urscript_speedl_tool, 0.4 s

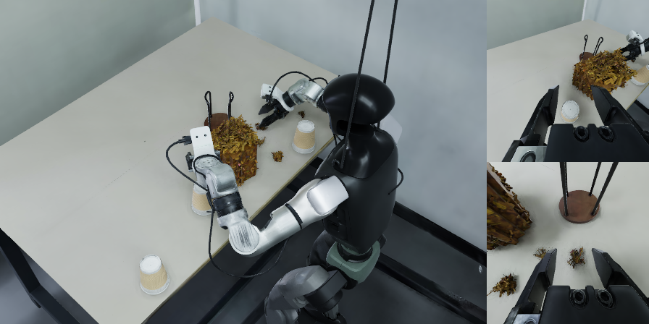R 63 1098 1208, -73 68 0, 1 1 100, 52. L -104 937 904, -21 50 84, 97 -1 24, 49. Camera 1145, 0 73 68, 100 0 0

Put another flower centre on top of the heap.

speedl(in_tool([0.001, 0.000, 0.000, 0.00, 0.00, 0.00]), a=5) # right
rq_move(98) # right
speedl(in_tool([0.001, -0.001, -0.001, 0.00, 0.00, 0.00]), a=5) # left
rq_move(100) # left
